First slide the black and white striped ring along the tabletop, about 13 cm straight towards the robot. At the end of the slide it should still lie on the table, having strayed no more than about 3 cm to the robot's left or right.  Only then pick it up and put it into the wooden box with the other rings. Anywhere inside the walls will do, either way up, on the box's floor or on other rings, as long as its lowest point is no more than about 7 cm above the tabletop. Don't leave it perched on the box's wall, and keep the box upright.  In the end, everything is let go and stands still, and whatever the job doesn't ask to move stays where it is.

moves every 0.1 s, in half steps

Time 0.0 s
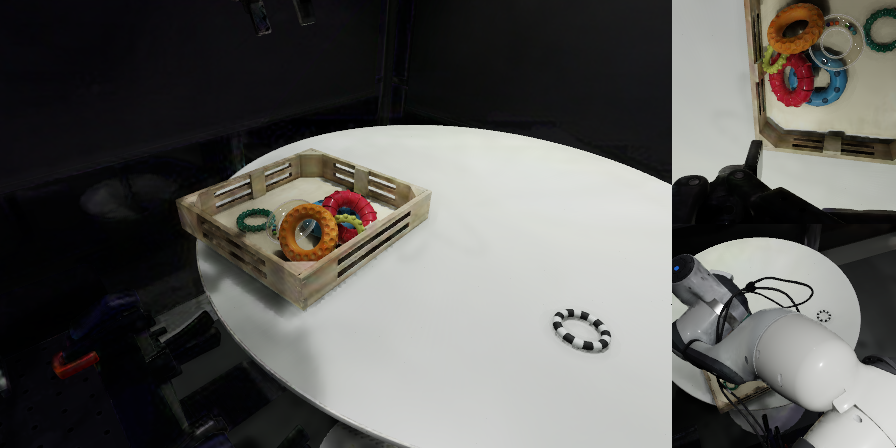C532 R486519386523597494432521570088e413420289

R508504495500500500460
R519508488500500500460
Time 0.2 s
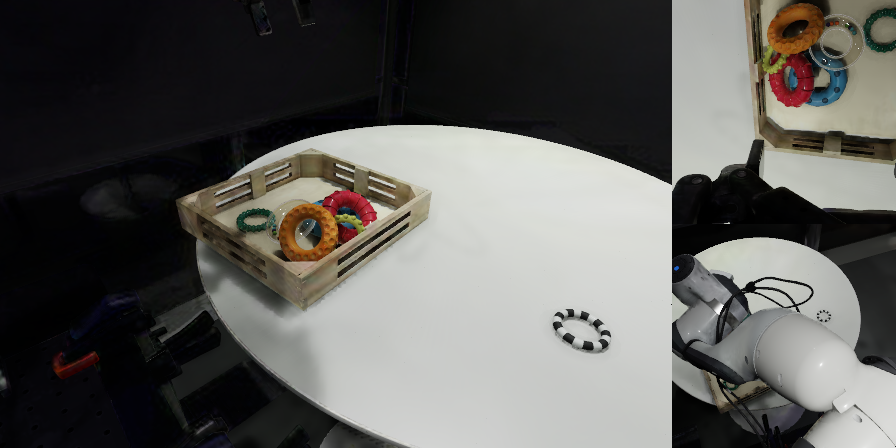C532 R486519386523597494432521570081e414420289

R545520470501500503460
R571532454500500504460
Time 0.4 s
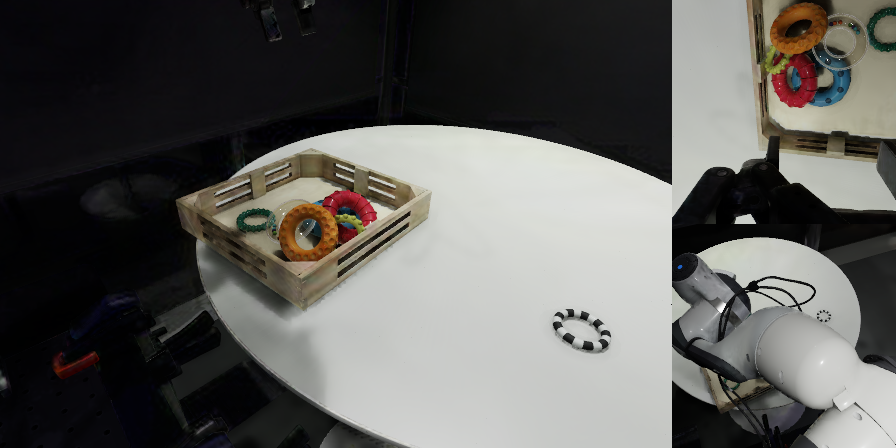C532 R489520384523597494432520571063e414420290

R604548432502500505469
R626560419502500507478
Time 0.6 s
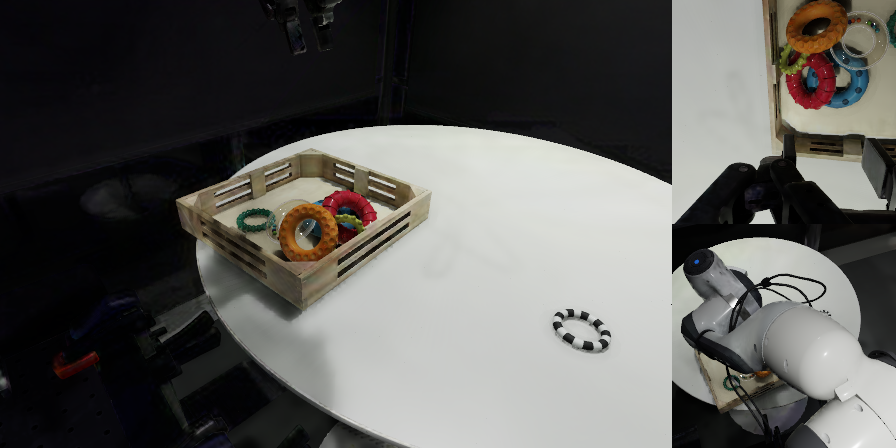C532 R496523380521598494432519571044e417420290

R641568410503498510487
R644570406503498510500
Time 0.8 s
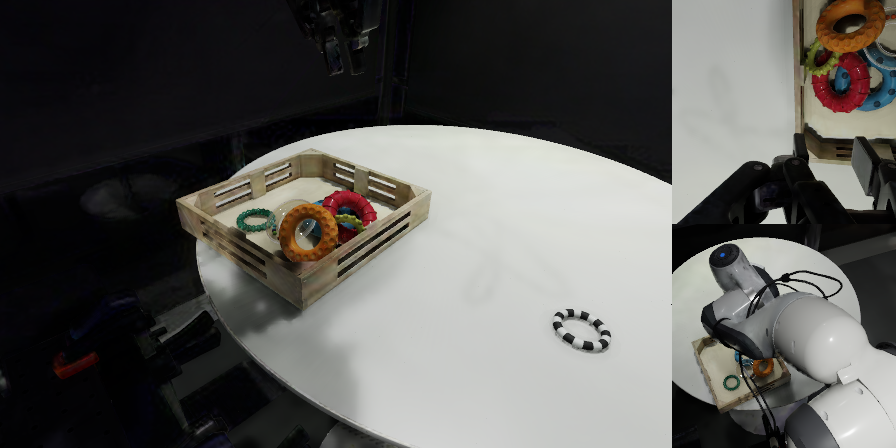C532 R507528372519598495432517572036e421420291

R646570407503498510500
R642570412502500511500
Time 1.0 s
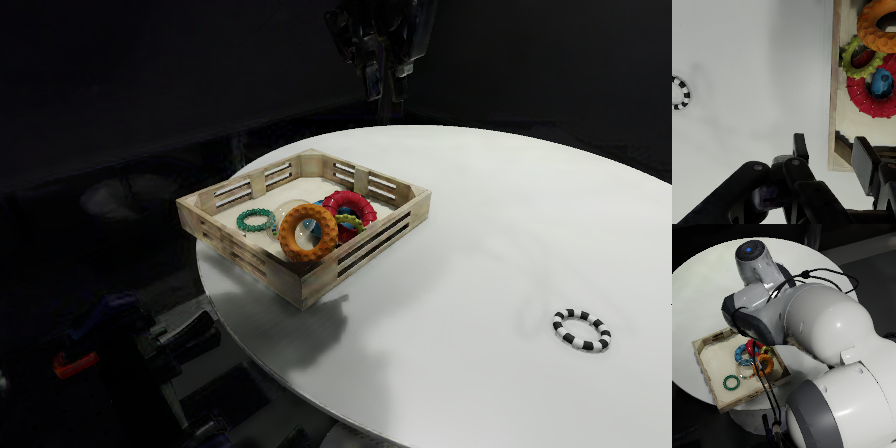C532 R518533364517598495432515572036e426421292

R642568417504500512500
R646566422505500515500
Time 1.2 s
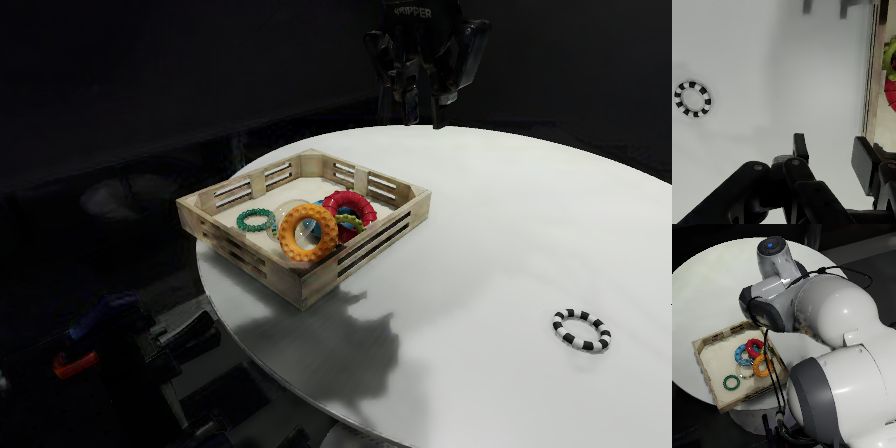C532 R529538356514599495433513573036e433422294

R648568425507500515500
R651568426507500515500
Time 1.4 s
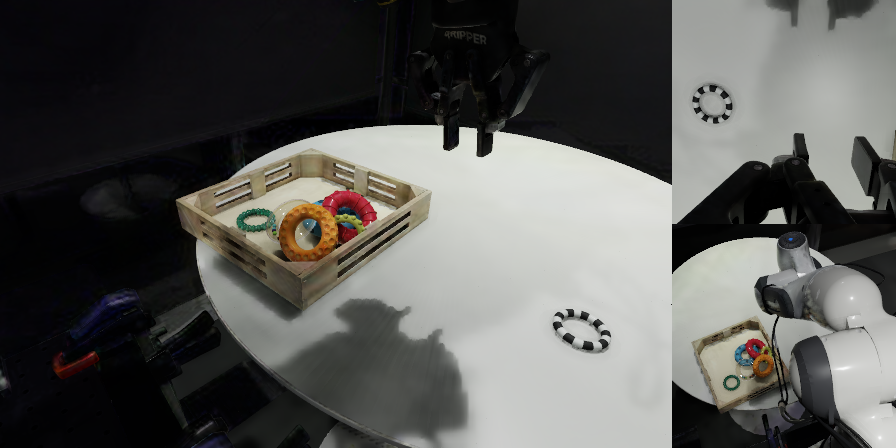C532 R539543349510599496433510573036e440424296

R653570427506498513500
R655570428506498513500
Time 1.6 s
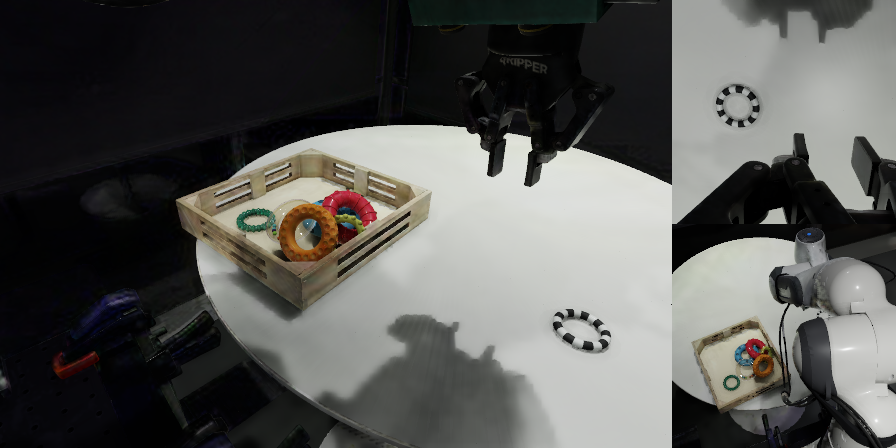C532 R550548342508600497433507573036e449428297

R642568435506498513500
R628562443504500512500
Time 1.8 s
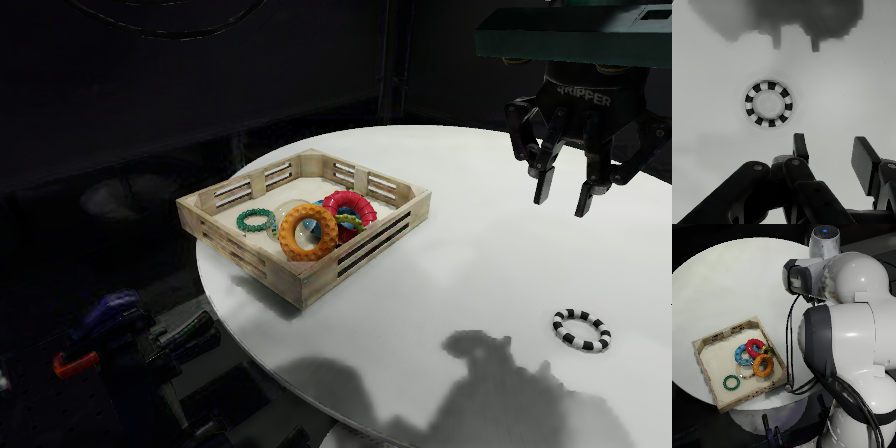C532 R561553335506600498433505574036e457432297

R605560454504500512500
R589558463504500512500
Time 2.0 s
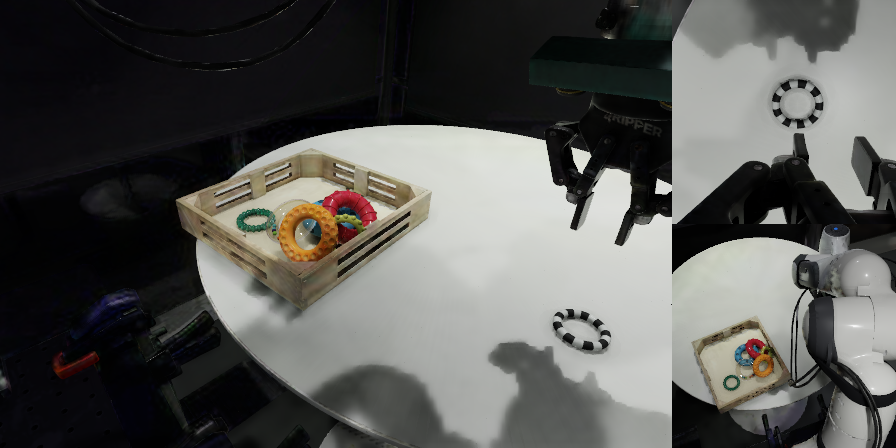C532 R569557331504600498433504574036e464437298

R570562473503498510500
R559566479503498510500
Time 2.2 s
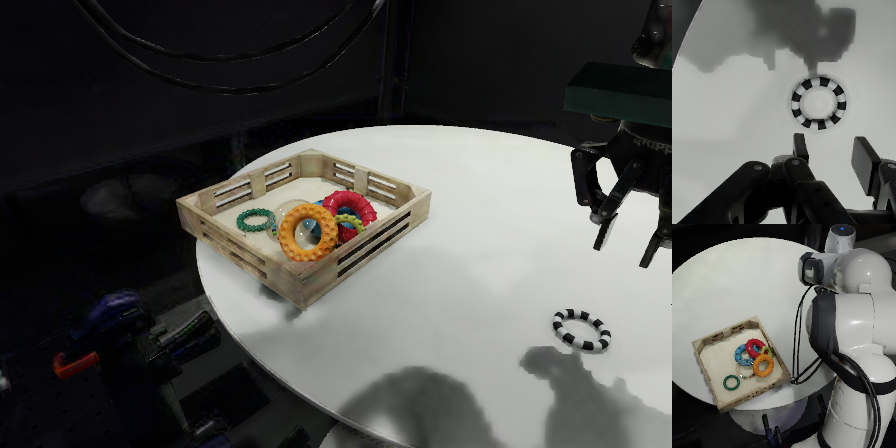C532 R574562328503600499433503574036e469441298

R541574488502498507500
R530580494502498505500
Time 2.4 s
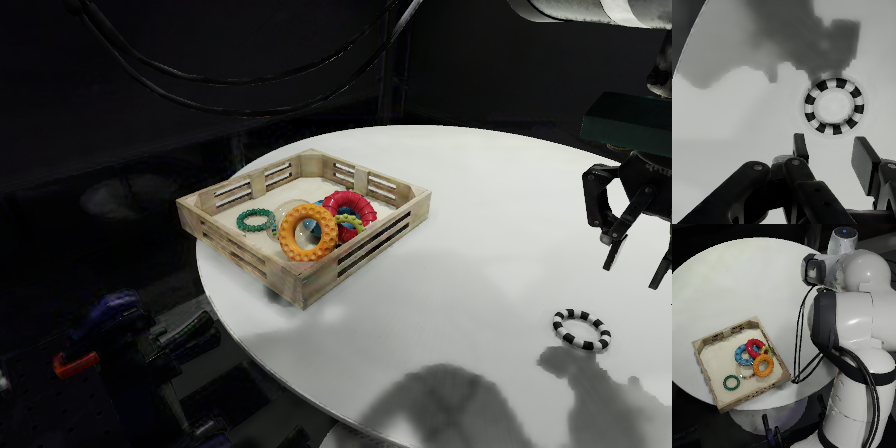C532 R576567327501600499433502574036e473445298

R518568498
R515556501
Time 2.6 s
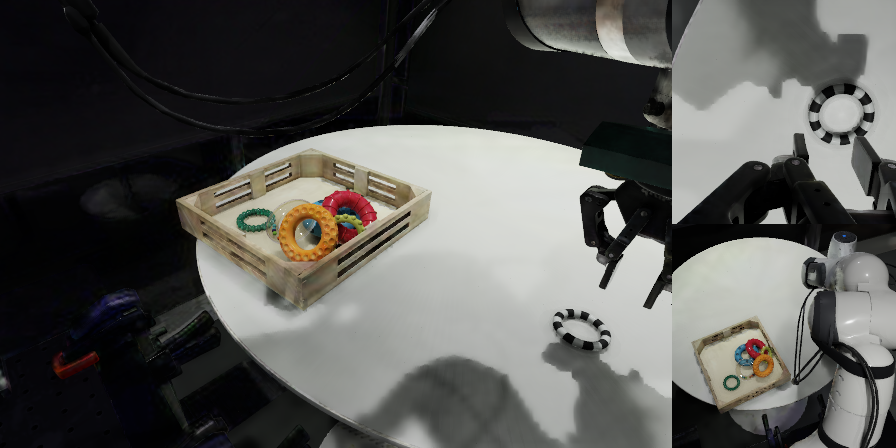C532 R577573327500600498433501574036e476448299

R512532502
R510514502
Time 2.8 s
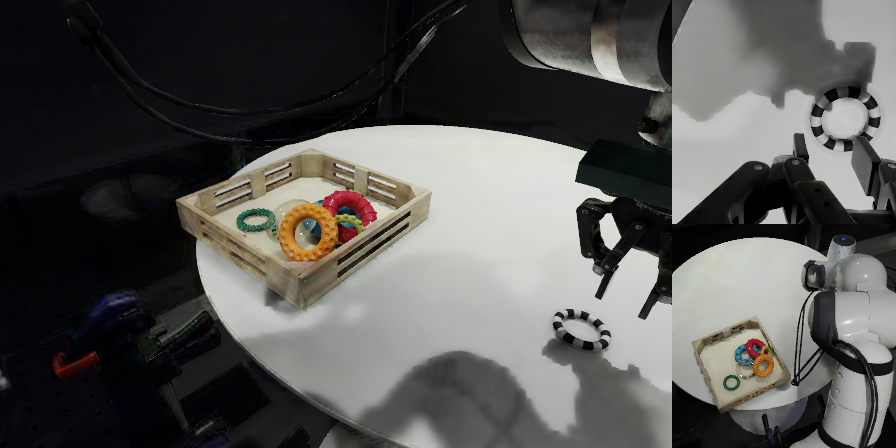C532 R577576327500600498433501574036e477450299

R508502501
R508498501
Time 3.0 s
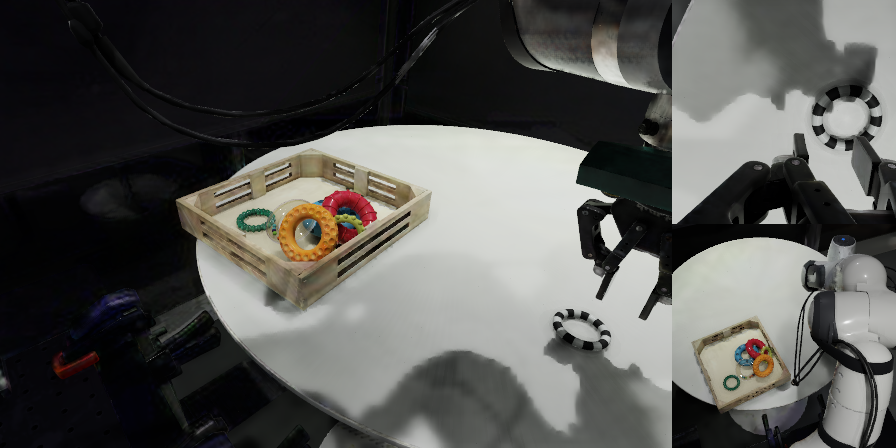C532 R578576327500600498433501574036e478450299

R506500500
R504502500
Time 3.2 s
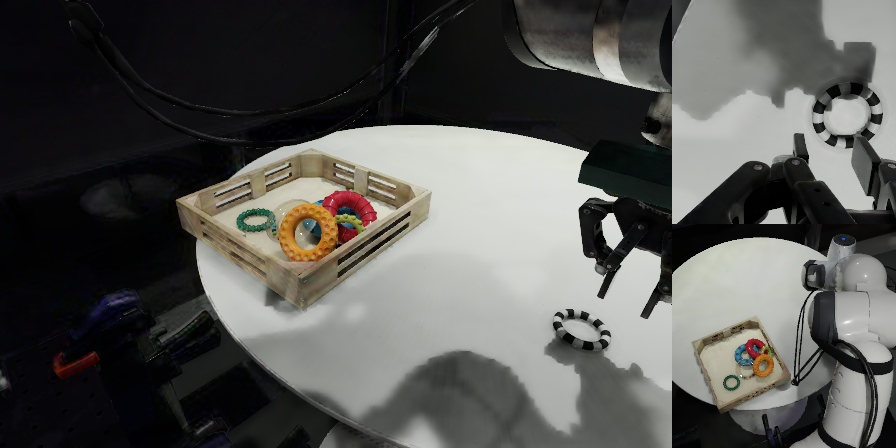C532 R578576327501600499432501574036e478450299

hold
hold
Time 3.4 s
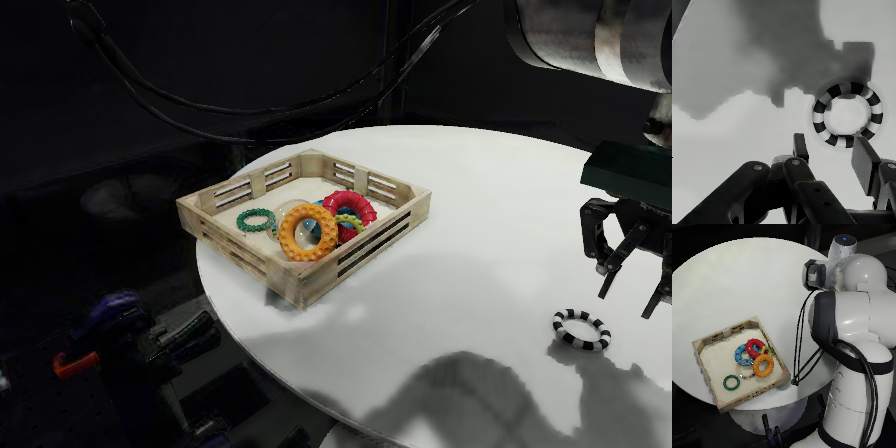C532 R578576327500600500432501574036e478450299

hold
hold
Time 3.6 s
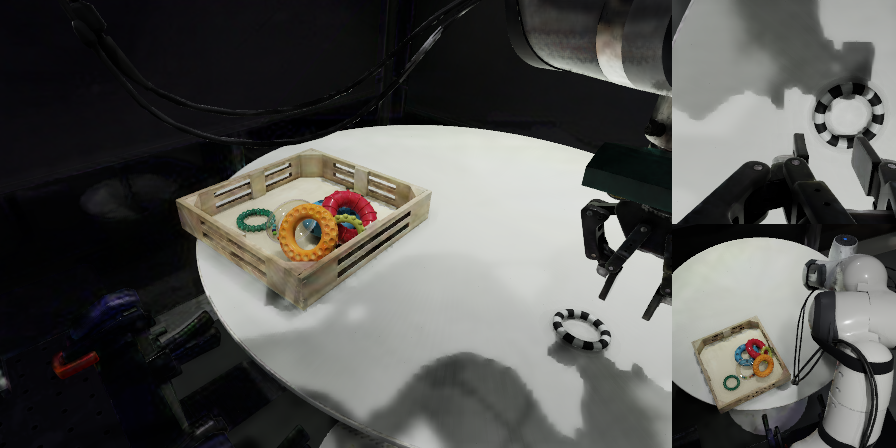C532 R578576327500600500432500574036e478450299

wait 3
R499504502
R499510502
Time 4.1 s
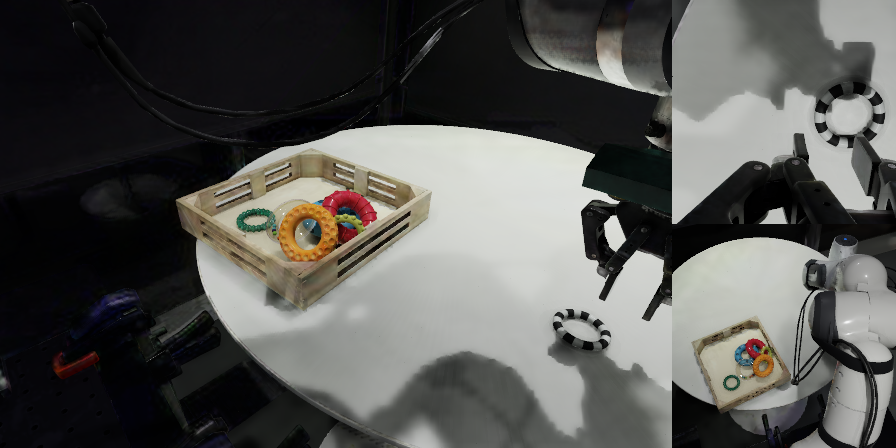C532 R579576327500600500432500574036e478450299

R497526503
R497540503
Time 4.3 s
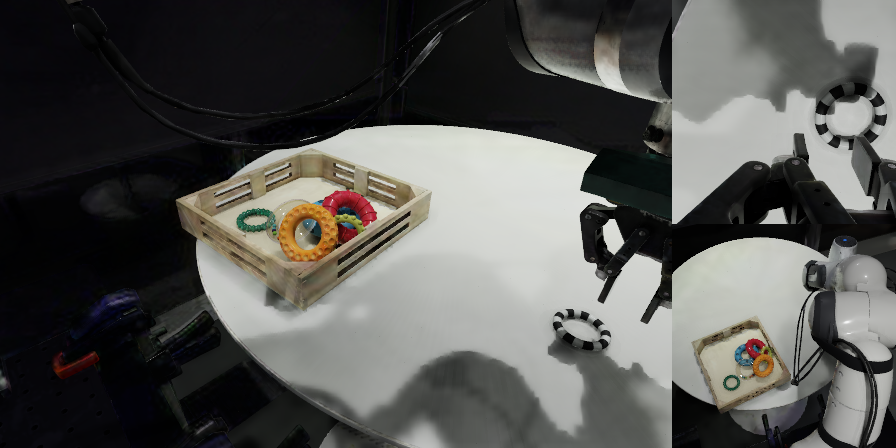C532 R579578327500600500432500574036e479451299

R496550505
R496554505
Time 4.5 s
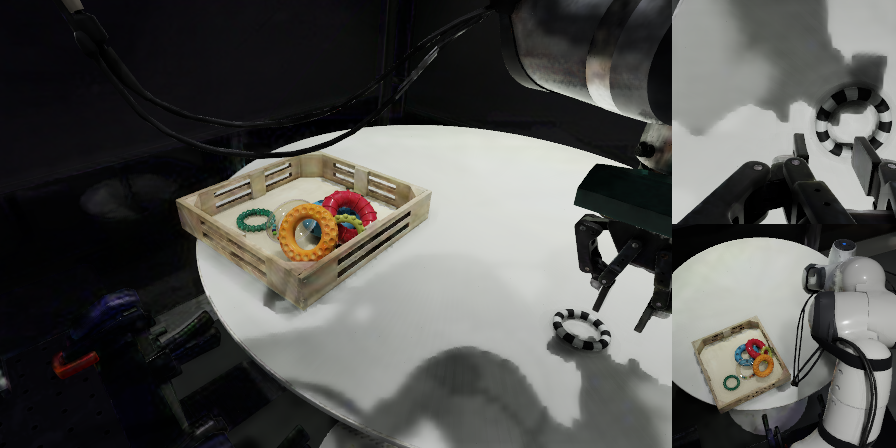C532 R578582327500600500432500573036e480453299

R498548506
R500542506
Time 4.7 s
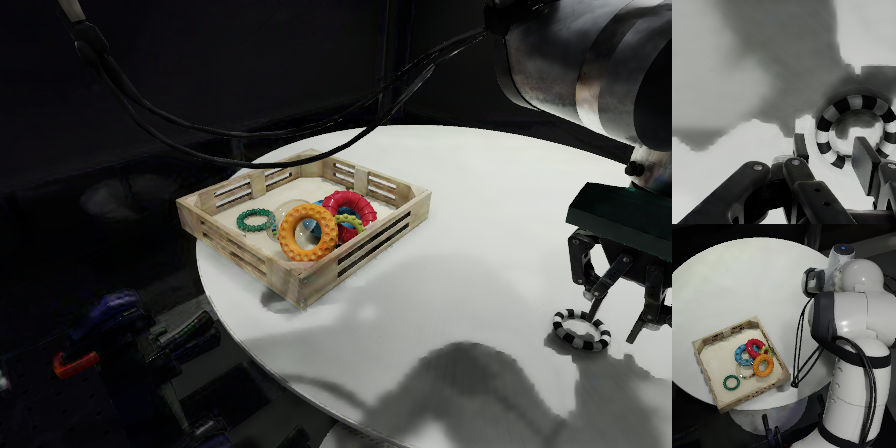C532 R578586327500600500432500573036e481455300

R500530504
R500520504
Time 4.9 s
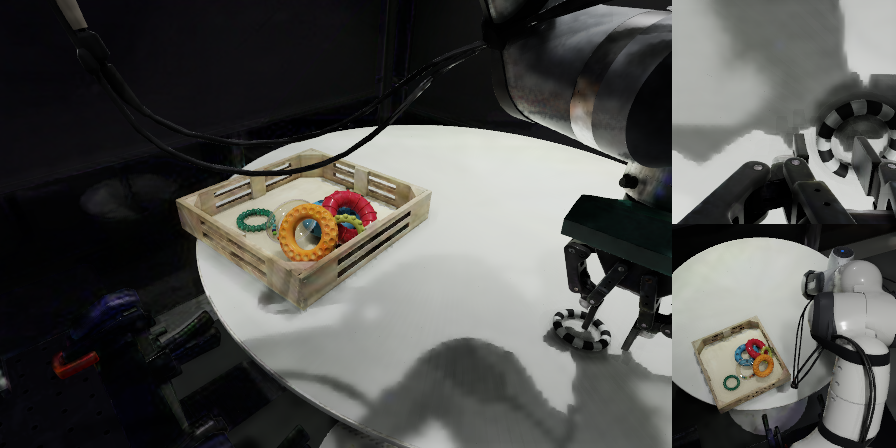C532 R578588327500600500432500573036e482456300

R497512501
R493506497
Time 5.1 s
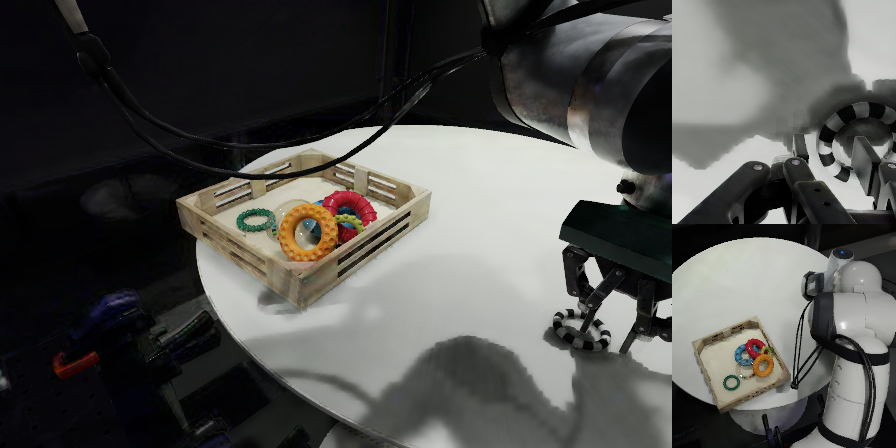C532 R578589327500600500432500573036e482457300

R485504490
R477502483
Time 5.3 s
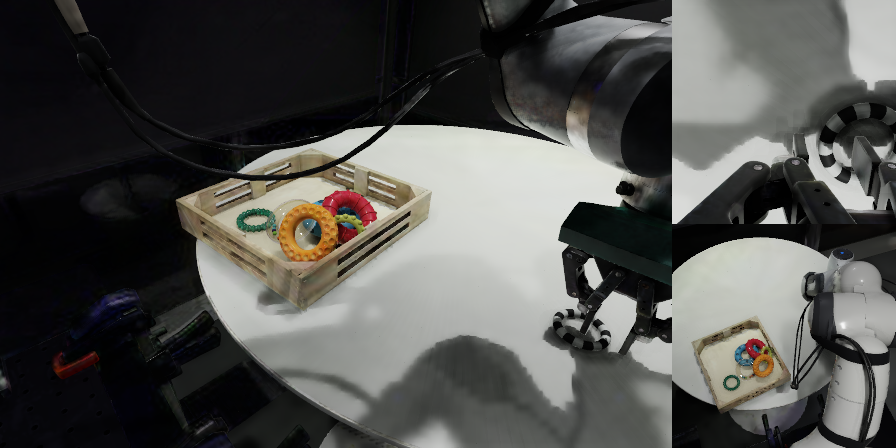C532 R578590327500600500432500573036e482457300

R467500475
R460498470
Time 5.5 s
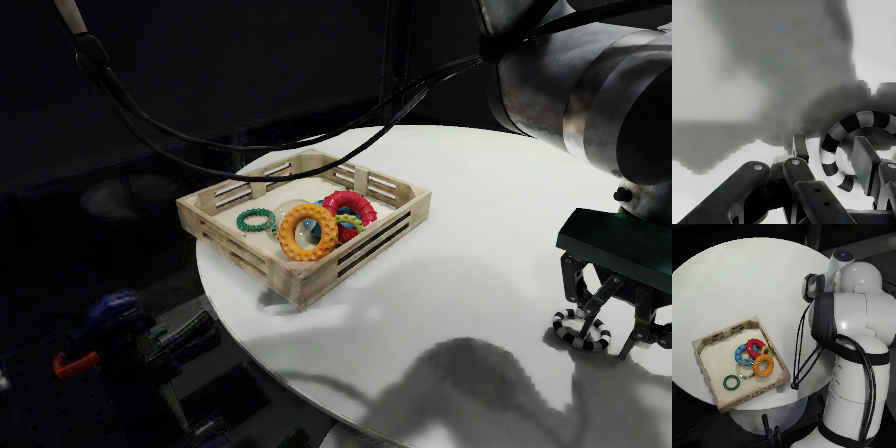C532 R577591326501600500432500574036e482457300

R454492468
R449494464
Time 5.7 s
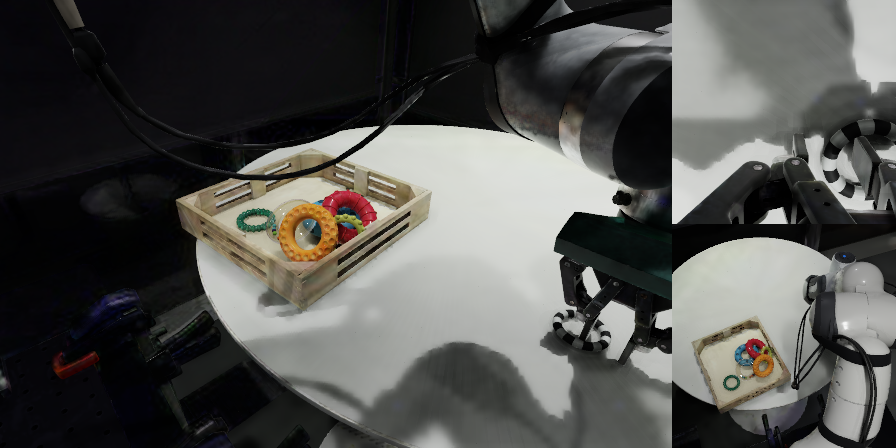C532 R576591324501600500433501574036e482456299

R446494463
R443494464
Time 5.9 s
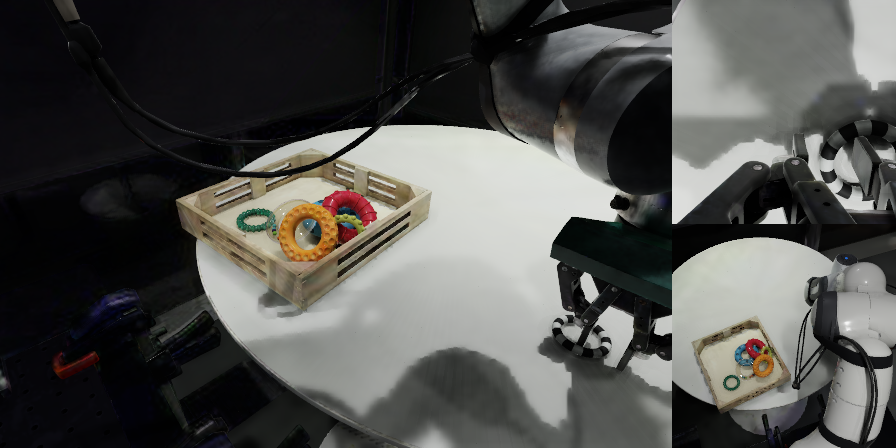C532 R574591322501600500433501574036e481454298

R441494463
R439494464
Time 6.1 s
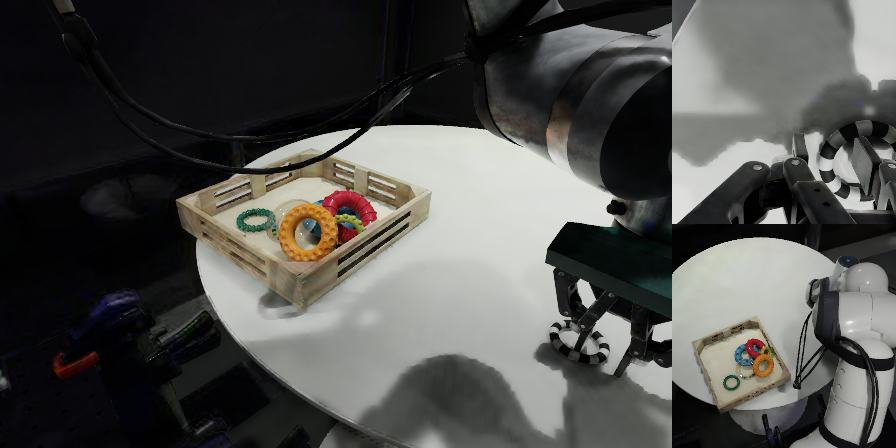C532 R572591320501600500433501574036e480453297

R439494464
R441494465
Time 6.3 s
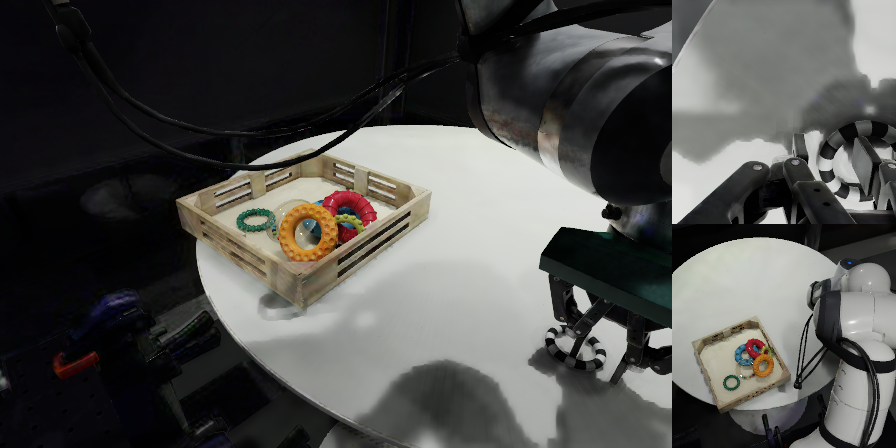C532 R570591318501600500433501574036e479451296

R441494465
R441494465
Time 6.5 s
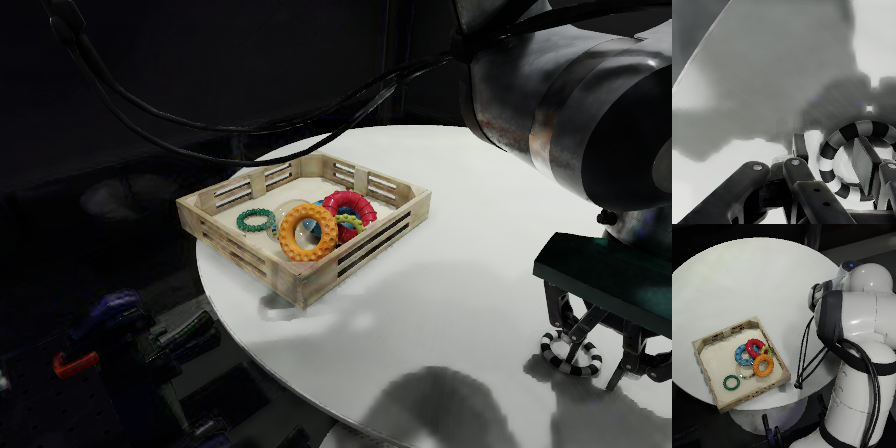C532 R568591316501600500433501574036e478450296

R441494465
R441494465
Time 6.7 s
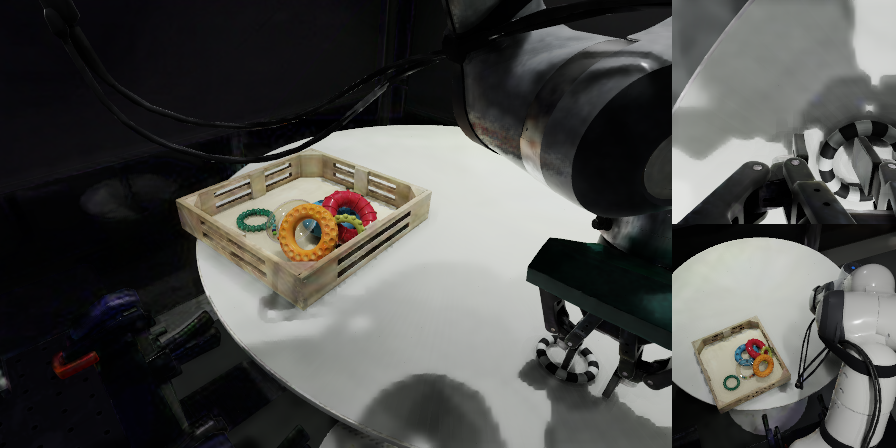C532 R566591314501600500433501574036e477449295

R441496465
R441496465
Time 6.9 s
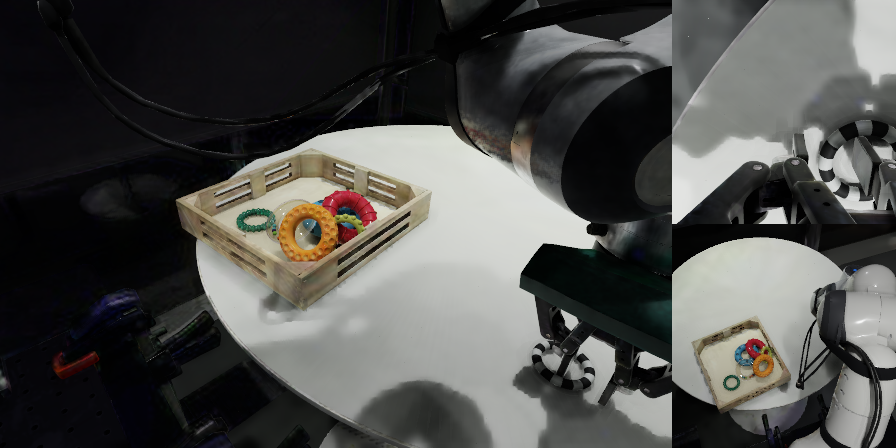C532 R564590312501600500433501574036e476447294

R441496465
R439496464
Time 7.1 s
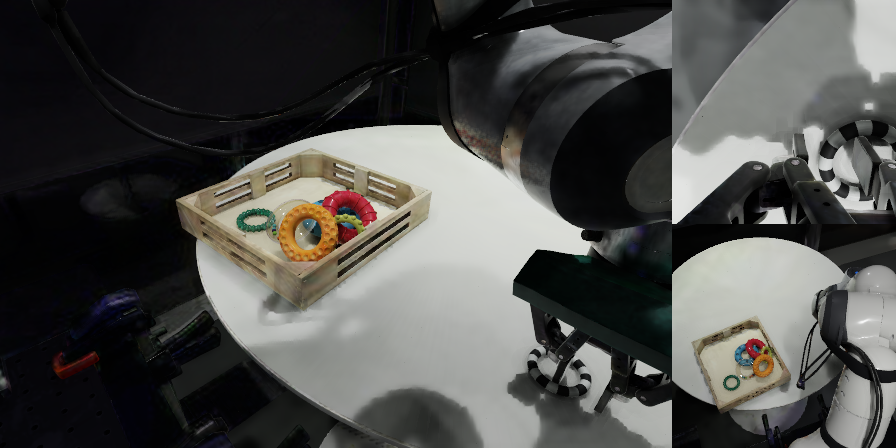C532 R562590310501600501433501574036e475446293

R439496464
R439496464
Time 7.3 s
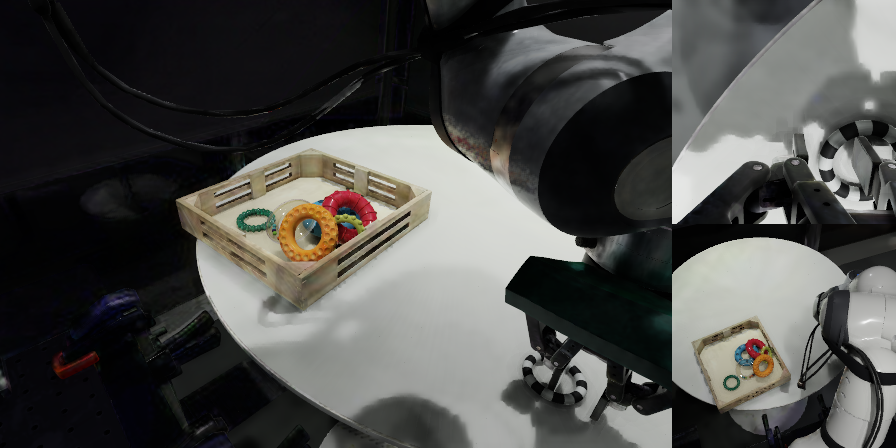C532 R560590308501600501433501574036e474445292

R443496470
R448496474
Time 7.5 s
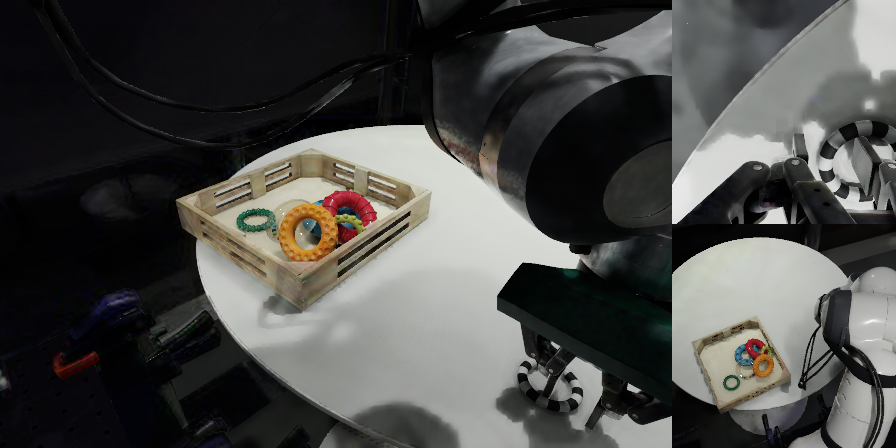C532 R558590306501600500433501574036e474444291

R458496482
R464496487
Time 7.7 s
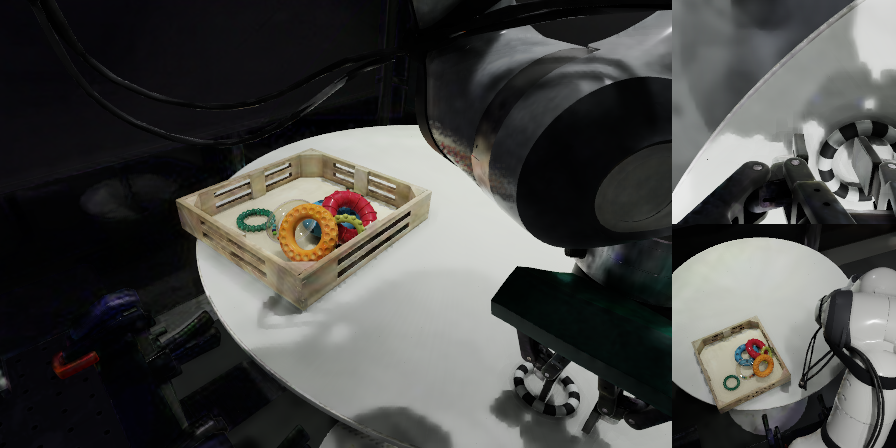C532 R556590306501600500433500574036e473443291

R469496491
R471496491
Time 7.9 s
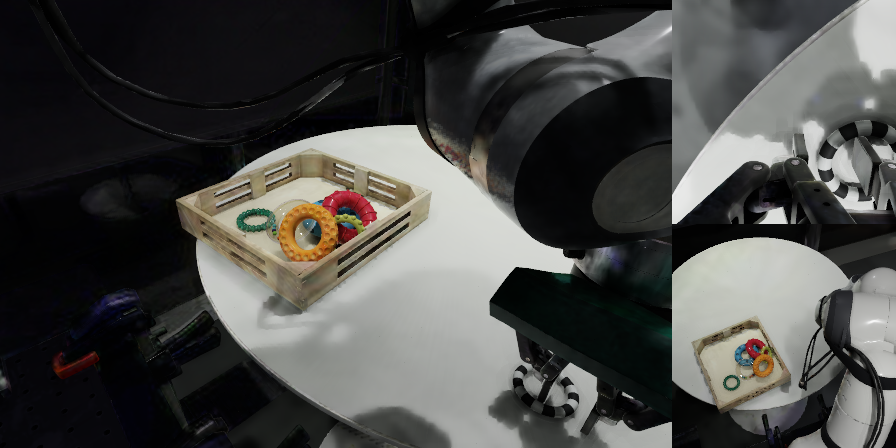C532 R556590305501600500433500574036e473443291

R473496492
R475496493
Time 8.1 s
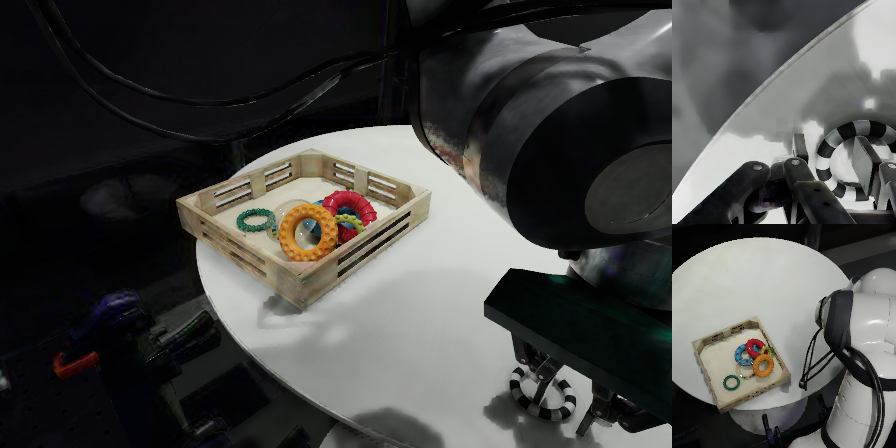C532 R554590305501600500433500574036e472442291

R482496496
R490496498
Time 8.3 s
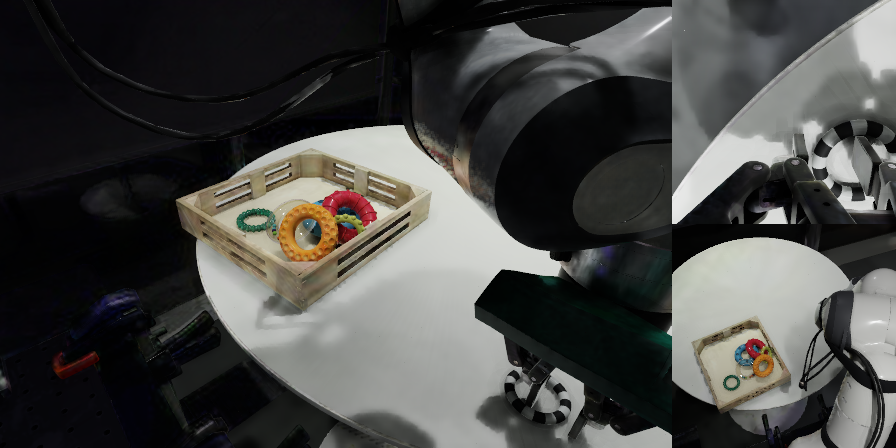C532 R553590304500600500432500574036e472442291

R498496499
R504496501
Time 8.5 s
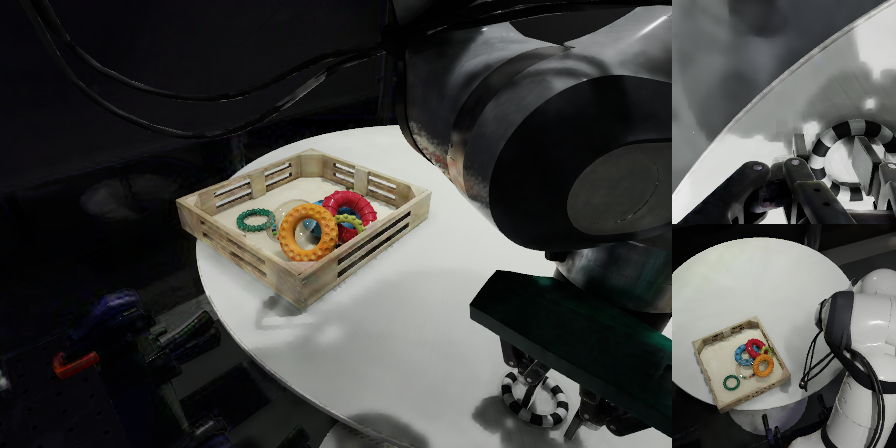C532 R552590304500600500432500573036e471441290

R507496503
R507496503
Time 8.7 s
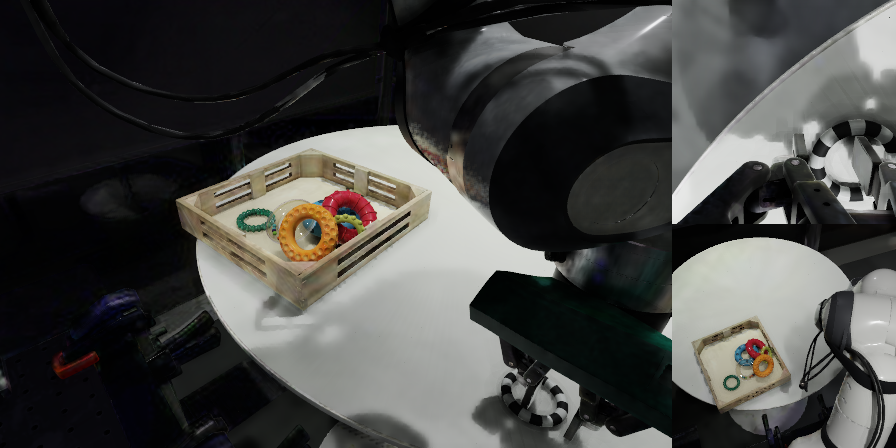C532 R552590304500600500432500573036e471441290

R507496503
R507496503
R507498503
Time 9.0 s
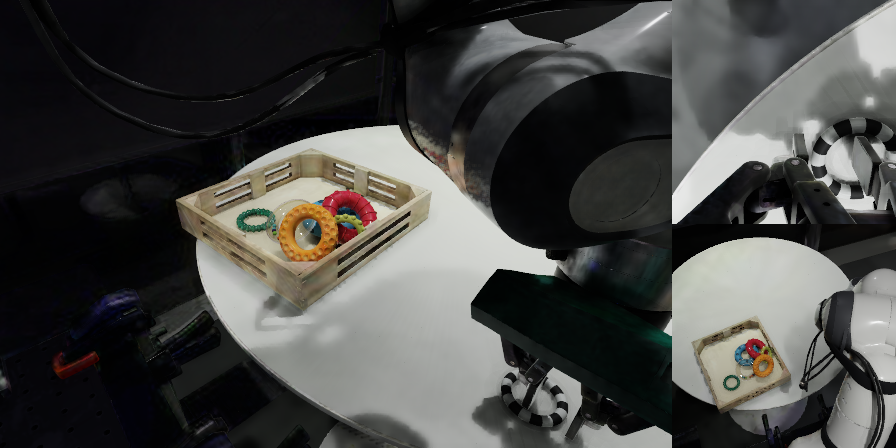C532 R552590304500600500432500573036e471441290

R507498503
R506500502
